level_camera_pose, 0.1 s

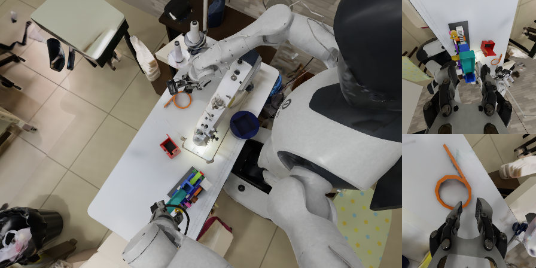R -101 950 487, -47 88 2, -34 -20 92, 31. L -107 652 -90, -8 98 19, -68 -20 71, 52. Camera 1017, 0 97 24, 100 0 0
R475737372453588502466480592031 L473663228492598519432480571052

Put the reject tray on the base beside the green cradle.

R475737372453588502466480592032 L471659234491598518445480581052
